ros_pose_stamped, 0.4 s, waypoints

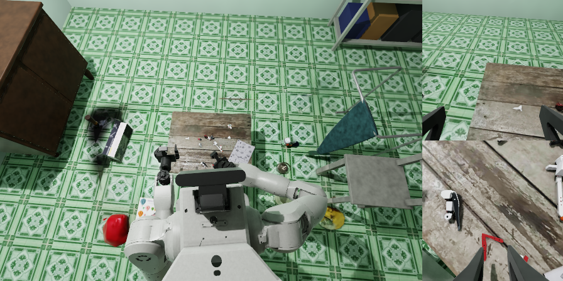R 380 -46 69, 42 35 -84, 62 -79 -2, 23. L 454 238 258, 94 -3 -35, -3 -100 0, 89. Camera 60 -3 1391, 34 -1 -94, -8 -100 -1
right_pose: {position: {x: 0.3799, y: -0.0457, z: 0.0695}, orientation: {x: -0.907, y: -0.309, z: -0.265, w: 0.103}}
right_gripper: {position: 0.0234}
left_pose: {position: {x: 0.4542, y: 0.2378, z: 0.2577}, orientation: {x: 0.821, y: -0.011, z: 0.571, w: 0.009}}
left_gripper: {position: 0.0891}

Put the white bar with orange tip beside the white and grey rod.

right_pose: {position: {x: 0.4517, y: -0.0952, z: 0.0681}, orientation: {x: -0.927, y: -0.249, z: -0.271, w: 0.077}}
right_gripper: {position: 0.0239}
left_pose: {position: {x: 0.4542, y: 0.2376, z: 0.2577}, orientation: {x: 0.821, y: -0.011, z: 0.571, w: 0.009}}
left_gripper: {position: 0.0889}
